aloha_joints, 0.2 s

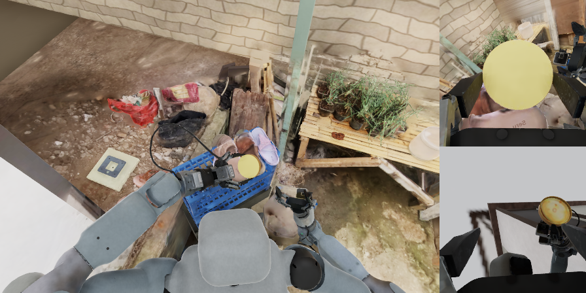R joints -114 32 43 129 128 -30 -79, 241 -231 379, 28 40 87, 45 75 -49, 101. L joints 52 55 -57 -131 -121 -9 25, 304 -91 454, 33 -89 -32, -89 -17 -43, 79. Camera -101 23 1217, 54 -3 -84, -10 -99 -3
[0.912, 0.963, -0.993, -2.290, -2.111, -0.150, 0.441, 0.78, -1.986, 0.565, 0.758, 2.260, 2.237, -0.518, -1.385, 1.00]

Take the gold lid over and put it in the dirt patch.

[0.850, 0.933, -0.922, -2.283, -2.139, -0.070, 0.435, 0.38, -1.986, 0.599, 0.749, 2.234, 2.201, -0.548, -1.401, 1.00]
